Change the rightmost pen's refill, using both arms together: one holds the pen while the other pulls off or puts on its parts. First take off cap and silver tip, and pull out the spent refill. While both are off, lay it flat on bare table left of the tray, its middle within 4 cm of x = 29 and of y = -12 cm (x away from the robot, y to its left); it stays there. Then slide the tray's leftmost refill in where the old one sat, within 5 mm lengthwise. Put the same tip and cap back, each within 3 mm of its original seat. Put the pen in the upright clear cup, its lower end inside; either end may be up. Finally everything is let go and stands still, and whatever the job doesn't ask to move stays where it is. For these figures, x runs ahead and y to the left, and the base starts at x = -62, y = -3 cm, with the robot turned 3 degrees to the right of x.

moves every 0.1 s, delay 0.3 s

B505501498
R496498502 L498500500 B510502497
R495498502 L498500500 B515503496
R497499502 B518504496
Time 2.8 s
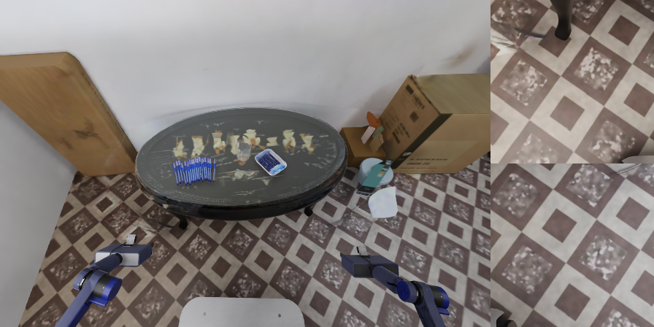C554 R608723301503587550600498498081e607637181 L396718310504585553600497497082e387637187 E500553

R497499502 B519505496
R497499502 B519505497
B518505496
B518505496
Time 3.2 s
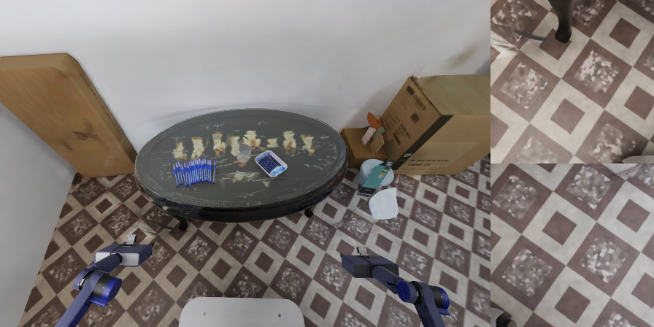C554 R610724302503587550600498498081e609638181 L399719311504585553600497497082e389638187 E500553

B518505496
B519505496
B519505496
B519505496
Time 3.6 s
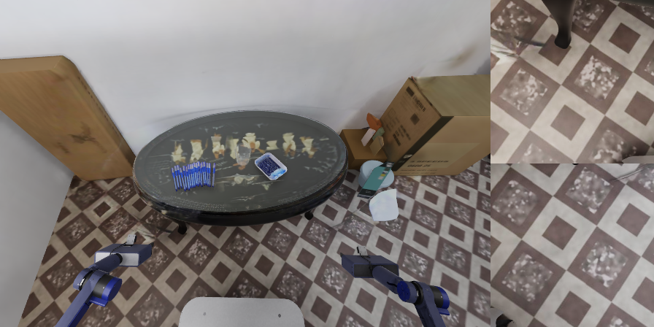C554 R612725301503587550600498498081e612639180 L401721310504585553600497497082e391639186 E500553

B519505496
B519505496
B519505496
B519505496
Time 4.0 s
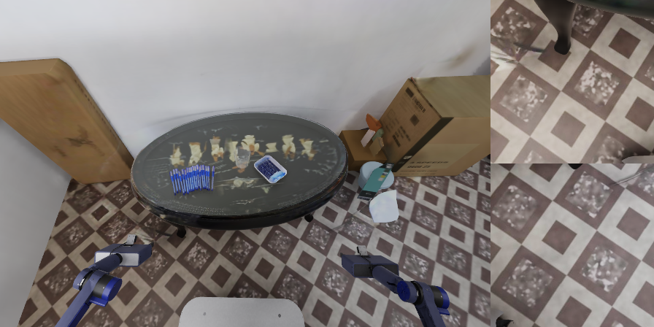C554 R615723303502586550600498498081e615637182 L404719312504585553600497498082e394637188 E500553

B519505496
B518505496
B518505496
B518505496
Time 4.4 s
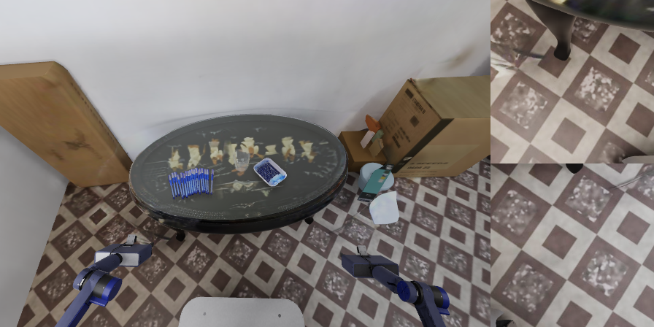C554 R609725302503586550600498498081e608639181 L398721312504585553600497497082e388639188 E500553

B519505496
B519505496
B519505496
B519505496
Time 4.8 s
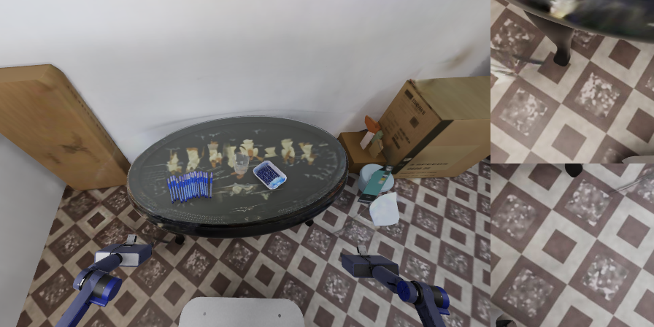C554 R608730300503586550600498498081e607644179 L397725310504585553600497497082e387644186 E500553

B519505496
B519505496
B519505495
B519505495
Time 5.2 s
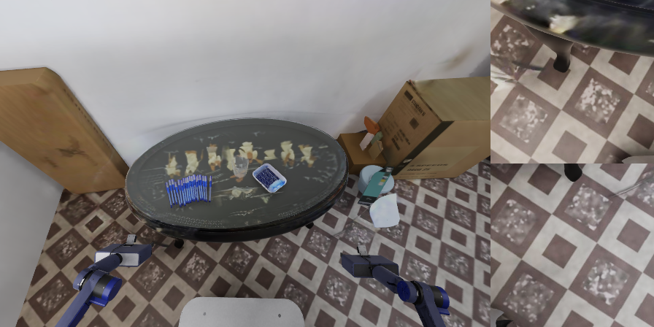C554 R611725302503586550600498498081e610639181 L400721312504585553600497497082e390639188 E500553

B518505496
B518505496
B518505496
B519505496
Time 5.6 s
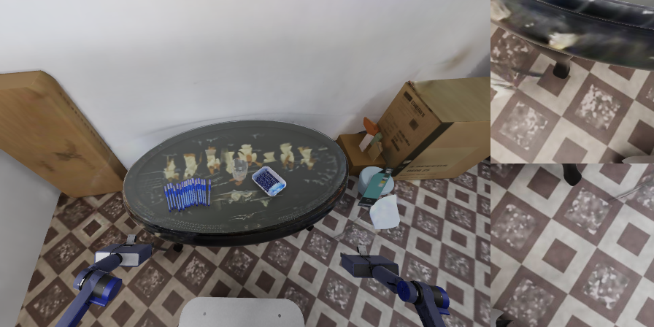C554 R610724302503586550600498497081e608638180 L399719313504585553600497496082e388638189 E500553

B519505496
B519505496
B519505496
B519505496
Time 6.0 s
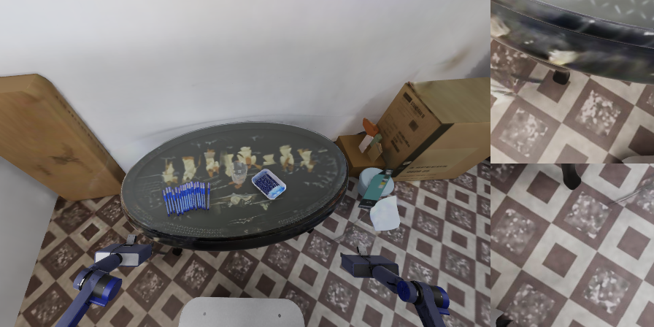C554 R610726301503586550600498498081e609640180 L399721310504585553600497497082e388640186 E500553

B519505496
B518505496
B518505496
B518505496
